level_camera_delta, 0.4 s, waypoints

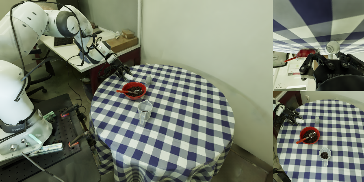R -61 644 905, 66 61 -44, 55 1 84, 66. Camera 672, 0 65 76, 100 0 0

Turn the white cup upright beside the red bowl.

R497508517498496495501
